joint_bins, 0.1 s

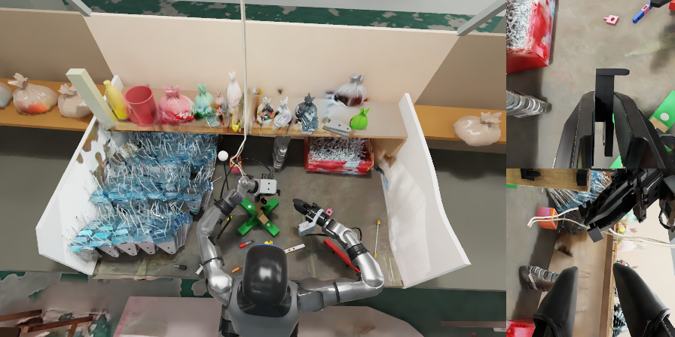R joints -56 -93 46 -13 -7 -28 -3, 321 -99 227, 57 81 -13, 1 16 99, 28. L joints -99 43 -55 25 -31 28 -63, 371 -15 217, 24 -72 -65, -93 3 -38, 14. Camera -134 31 1120, 56 4 -83, 7 -100 1

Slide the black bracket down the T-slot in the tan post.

123 142 129 129 146 137 136 89 139 138 133 122 134 103 136 0
